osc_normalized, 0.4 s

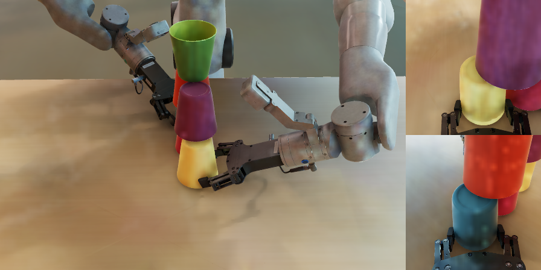R 263 -49 21, 66 61 -43, 68 -73 1, 66. L 437 2 21, -17 -89 -43, -98 19 0, 65. Camera 985 -29 556, -77 2 -64, 3 100 0

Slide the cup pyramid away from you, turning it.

[-0.025, 0.019, -0.005, 0.000, -0.001, -0.081, -0.55, -0.004, -0.031, 0.000, -0.007, -0.009, -0.076, -0.54]
